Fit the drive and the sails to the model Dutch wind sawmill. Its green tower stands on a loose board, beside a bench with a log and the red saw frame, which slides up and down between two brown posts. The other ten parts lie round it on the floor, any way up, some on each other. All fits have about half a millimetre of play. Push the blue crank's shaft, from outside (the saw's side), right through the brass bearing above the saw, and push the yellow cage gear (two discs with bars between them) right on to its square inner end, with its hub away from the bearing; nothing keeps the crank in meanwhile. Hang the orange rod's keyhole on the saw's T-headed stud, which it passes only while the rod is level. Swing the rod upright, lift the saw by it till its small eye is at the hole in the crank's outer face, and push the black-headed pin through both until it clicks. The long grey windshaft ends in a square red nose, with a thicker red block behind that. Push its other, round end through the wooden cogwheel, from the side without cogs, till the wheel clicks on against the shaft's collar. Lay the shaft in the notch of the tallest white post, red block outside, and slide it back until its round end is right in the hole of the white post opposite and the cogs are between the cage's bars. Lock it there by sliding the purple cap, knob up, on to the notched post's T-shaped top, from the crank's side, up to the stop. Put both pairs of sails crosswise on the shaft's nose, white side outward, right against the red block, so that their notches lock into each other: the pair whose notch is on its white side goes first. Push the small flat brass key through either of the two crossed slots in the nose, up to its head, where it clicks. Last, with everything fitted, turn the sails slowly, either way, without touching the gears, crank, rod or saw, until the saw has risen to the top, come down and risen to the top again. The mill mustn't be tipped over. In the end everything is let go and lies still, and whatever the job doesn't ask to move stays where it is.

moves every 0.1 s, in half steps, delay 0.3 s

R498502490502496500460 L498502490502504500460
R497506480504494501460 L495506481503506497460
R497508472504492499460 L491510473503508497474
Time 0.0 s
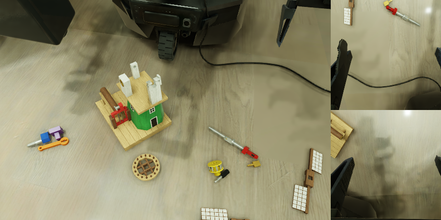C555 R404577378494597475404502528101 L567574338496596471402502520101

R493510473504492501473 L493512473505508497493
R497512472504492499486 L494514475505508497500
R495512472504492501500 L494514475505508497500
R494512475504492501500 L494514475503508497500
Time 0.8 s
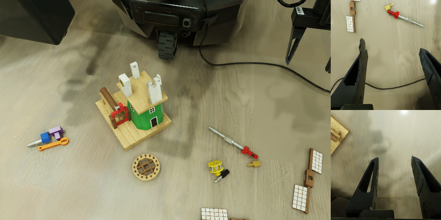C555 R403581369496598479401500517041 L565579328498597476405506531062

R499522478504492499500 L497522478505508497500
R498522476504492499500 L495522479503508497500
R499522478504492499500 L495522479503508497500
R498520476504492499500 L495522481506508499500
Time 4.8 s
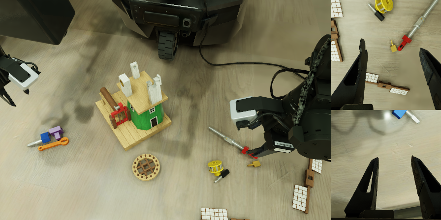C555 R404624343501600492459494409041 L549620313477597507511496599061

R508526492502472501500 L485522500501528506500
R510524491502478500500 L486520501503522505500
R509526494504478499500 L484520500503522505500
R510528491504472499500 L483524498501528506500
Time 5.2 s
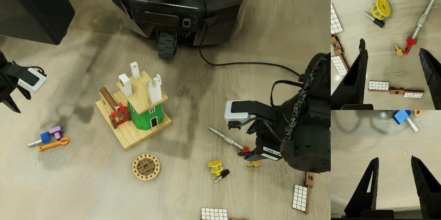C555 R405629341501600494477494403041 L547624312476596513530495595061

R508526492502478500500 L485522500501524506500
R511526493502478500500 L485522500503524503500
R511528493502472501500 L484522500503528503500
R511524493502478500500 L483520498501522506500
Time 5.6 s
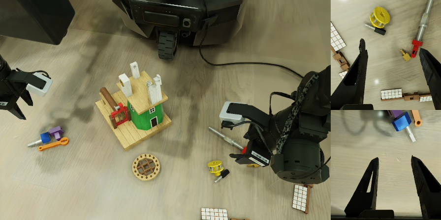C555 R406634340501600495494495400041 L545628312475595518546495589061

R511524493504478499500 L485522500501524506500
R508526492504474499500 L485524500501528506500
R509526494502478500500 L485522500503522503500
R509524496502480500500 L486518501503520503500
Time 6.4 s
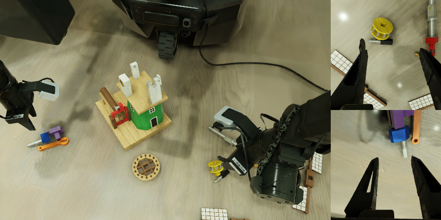C555 R407642336500600498528498404041 L541636311479594528574496567061

R508514498502488500500 L490514501501516504500
R508512498502490500500 L490514502501516504500
R506512499502490500500 L488512503501514504500
R508510498501490498500 L490512502500512502500
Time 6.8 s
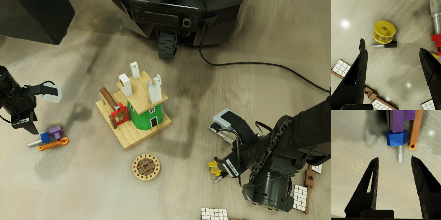C555 R408645335499600498538499408041 L539639310481593531582498557061

R506508500501494498500 L492508502502510501500
R507506502502496500500 L492508502502510501500
R507506502 L492508502500510502500
R507506502501496498500 L490508502501508504500
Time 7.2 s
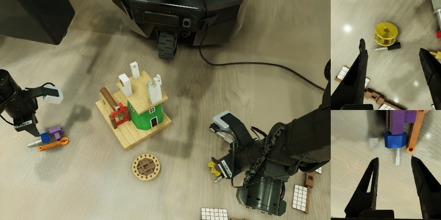C555 R408647334499600498543499410041 L539640310483593533586498551061

R505506503 L493508504500508502500
R505504503 L493508504500508502500
R504504501502496500500 L491508504503510503500
R504506501 L492508502502510501500
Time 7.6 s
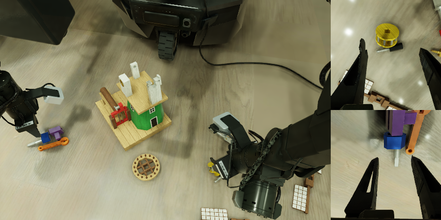C555 R409647334499600499544499410041 L538642310484593534589499545061

R504506501 L492508502500508502500
R505504503 L493504504
R502502501 L493504504500506502500
R503502503 L492506502500508502500
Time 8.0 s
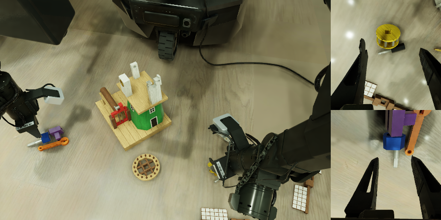C555 R409648334499600499545500411041 L537643310485592535592499540061

R505502503 L492508502502508501500
R504500501 L493508504502508501500
R502500500 L495506503500506502500
L495502505
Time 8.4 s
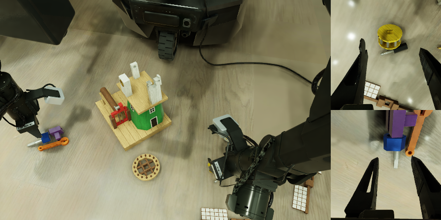C555 R409648334499600499546500411041 L537644310486592536593500536061

L497500505
L495500505
L495500503
hold
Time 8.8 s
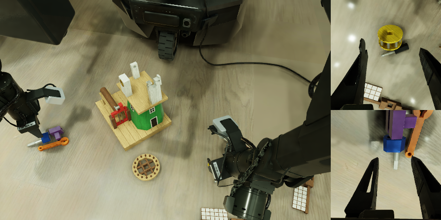C555 R409648334499600499546500411041 L536645310487592537594500534061

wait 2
R500504500 L500504502
R500506500 L499508502
R500514502 L497514505
R500520500 L498520507500498498500
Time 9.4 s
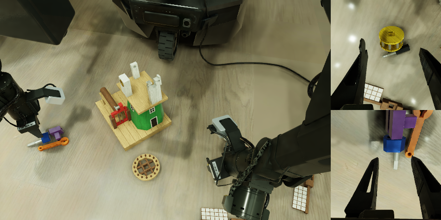C555 R409648334499600499546500411041 L536645310486592537594500534061

R500516500 L498516507
R500514498 L497514505
R498516499498502500500 L497514505
R498518499 L497516505
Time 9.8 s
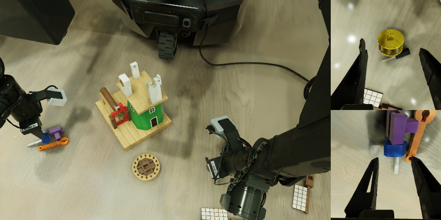C555 R410651335500600500546501411041 L536648312487592537594500533061

R498516500 L497514505
R497510497 L497508503500498498500
R497510497 L498508500
R495512497500504500500 L496510501
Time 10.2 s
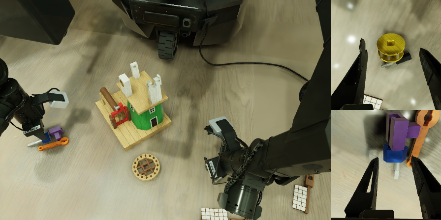C555 R410654335500600500546500411041 L535650313487592537594500533061

R496512499 L499510502
R496510499 L499510504
R499510502 L499508502
R499510502 L499508502
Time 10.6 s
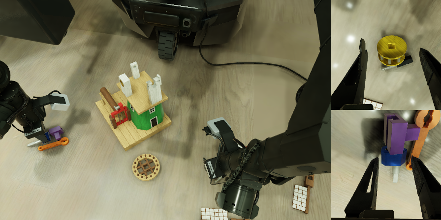C555 R410655334500600499545500411041 L535652313488592537594499534061

R496508501 L498506500
R496508501 L498506500
R496508501 L498506500
R498510500 L498508500
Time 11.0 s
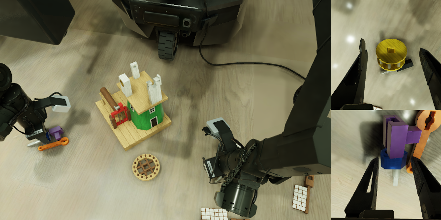C555 R410657334500600500545500411041 L535654314488592537594499534061

R496508499 L498508500
R496508501 L496508501
R496508501 L498506500
R498508500 L498504500
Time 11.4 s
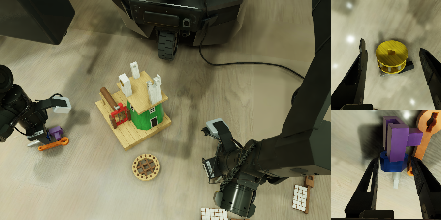C555 R410658334500600500545500411041 L535655315488592537594499534061

R496508501 L498504500
R496510501 L498506500
R496510501 L498506500
R496510501498502500460 L500502500500498498460
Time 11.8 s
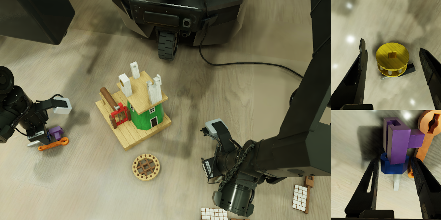C555 R410659334500600500545500411040 L535656315488592537594499534061

R496510501498502500460 L500500498500498498460
R496510507500500502467 L500500498500498500460
R496510507500500502467 L500500498500498500463
R496508507500502502467 L500500498500500500463
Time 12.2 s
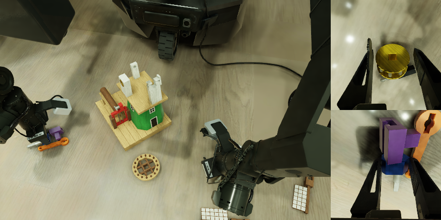C555 R410659333501600499545499411033 L534657315488592537594499534038

R494508508 L500500498500500500463
R494508508
R496508507
R496510507
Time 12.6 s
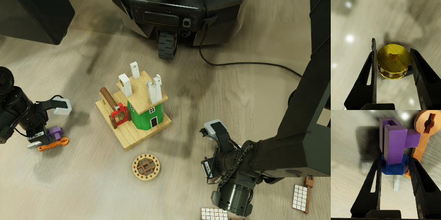C555 R410659333501600499545499411033 L534657315488592536594499534038

R494508508
R494508508
R496510507
R494510508
R494508508
R496504507 L500494502
R496500507 L500490500
R496486507 L500476500
R495472503 L500464498
R496458501 L497448505500496498490
R495452495 L497438511501494496490
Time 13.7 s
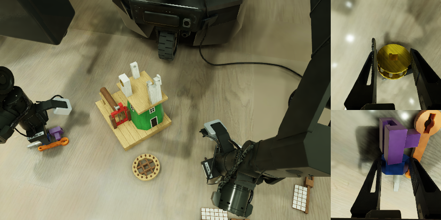C555 R410659334500600499545499411033 L534655314488592536594499534038

R500464498 L496448516501494496490
R502478500 L498462515501494496490
R502486501 L500470516501494496490
R502486500 L500470516501494496490
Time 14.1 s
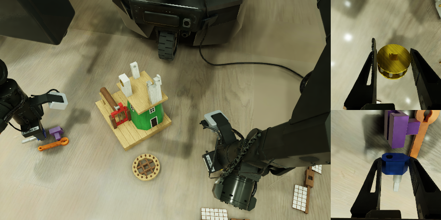C555 R409652334499600499545499411033 L534645316489593536592496538038

R500486500 L497470513501494496490
R500486498 L497470513501494496490
R500488498 L497476513
R501490498 L498474515501494498490
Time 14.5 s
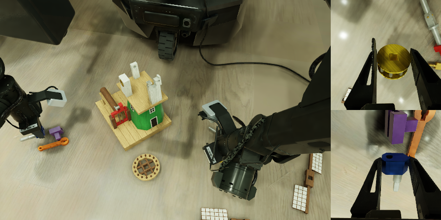C555 R409650334499600499545500411033 L534639319491593536590492543038

R502490500 L498474515501492496490
R502490501 L500470516501494496490
R502488500500504500490 L498470515501494496490
R502490500 L498472515500492494490
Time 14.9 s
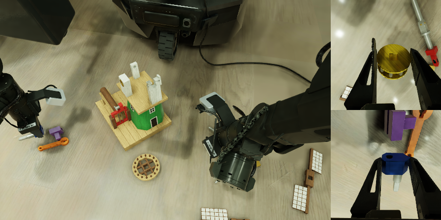C555 R409649334499600499545499411033 L534635322492593537588489546038

R501490498 L498472517501492496490
R502490500500504500490 L499470519501494496490
R502490500 L500472515499494496490
R504490499498506500490 L496474516499492496490
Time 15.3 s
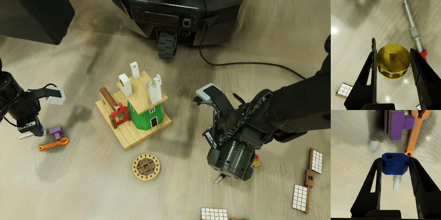C555 R410647334499600499544500410033 L533630325493593537585486551038

R504490499498510500490 L498474517500490494490
R506490499498510500490 L497474519501490496490
R505488495498510500490 L499474519501492496490
R505490495498510500490 L499474521500492494490
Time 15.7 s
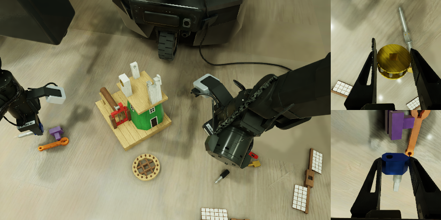C555 R410646335499600500540501408033 L533625328495593536581482556038

R505490497498510500490 L499474519500492494490
R510488499496516501490 L497478521499486494490
R512486499497522503490 L496482524496480493490
R516486496497524503490 L497484530496480491490
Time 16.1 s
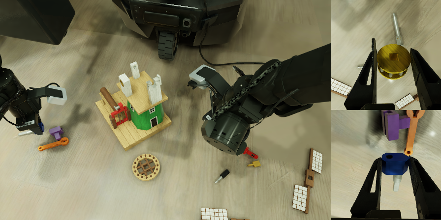C555 R411645335498600500534500406033 L533621331497593536576479562038

R517486496496528501490 L498488532496476491490
R518484498496530501490 L496492532496474491490
R514486499497522503490 L499496527496482491490
R516486496497524503490 L499498527496482491490
